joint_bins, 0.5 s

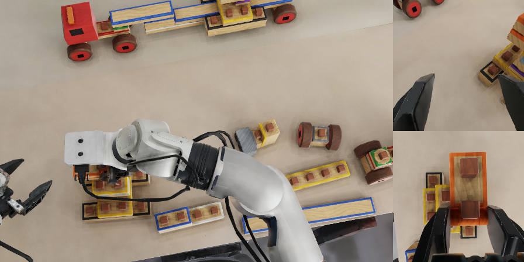R joints -110 -7 69 37 58 58 40, 283 153 136, 1 47 -88, 100 -2 0, 31. L joints -48 107 -77 9 -86 -16 -48, 287 282 120, 65 -56 -51, -65 -76 0, 62. Camera 70 17 929, 31 -3 -95, -10 -100 0

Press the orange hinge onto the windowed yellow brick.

140 108 116 85 143 145 99 0 128 128 128 128 128 128 128 195
